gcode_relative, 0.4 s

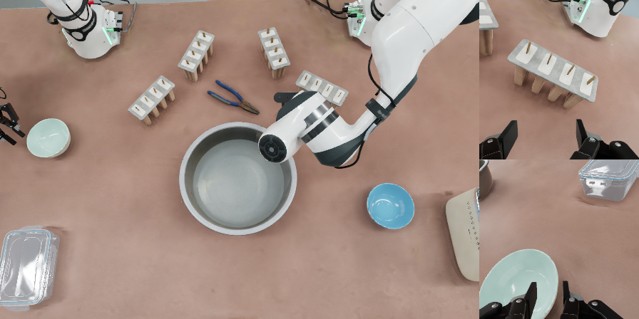R 412 -688 97, 49 56 -67, 58 -78 -22, 34. L 370 234 115, -59 42 -69, 23 91 35, 71. Camera 830 29 1042, -32 -2 -95, 2 100 -3

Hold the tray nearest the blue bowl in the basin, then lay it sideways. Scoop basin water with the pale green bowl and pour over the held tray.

T1 G91 G1 X0.0 Y0.0 Z0.0 A-0.1 B-0.2 C-0.3 S34.6
T2 G91 G1 X-17.1 Y-1.4 Z-7.5 A-11.2 B6.4 C-11.2 S71.6
